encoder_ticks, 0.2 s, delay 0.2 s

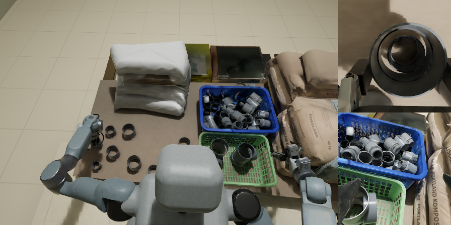R joints -146 52 108 126 55 -18 -24, 326 -521 382, 87 0 -50, 15 -95 26, 101. L joints 30 -23 19 -75 -153 -7 -73, 421 568 61, -1 21 -98, 100 0 -1, 70. Camera -91 39 1337, 52 2 -85, 4 -100 0
392,2634,3280,3478,2676,1839,1772,101,2385,1782,2260,1199,310,1969,1217,70

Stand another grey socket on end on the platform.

392,2634,3280,3478,2676,1839,1772,101,2401,1798,2199,1163,319,1974,1170,30
